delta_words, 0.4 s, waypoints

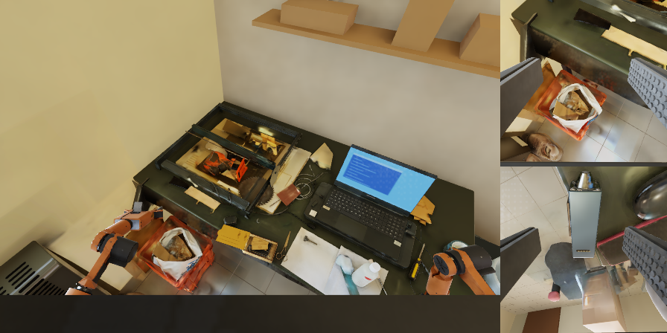R 535 888 103, 22 93 -29, 80 0 61, 70. L -391 815 491, -1 70 72, 100 2 0, 73. Base. Camera 1013, 0 75 66, 100 0 0

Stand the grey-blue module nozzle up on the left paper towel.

R right 12 down 26 near 9 tipaway 2 ccw 1 tipleft 2 open 1 L tipaway 0 B500500500
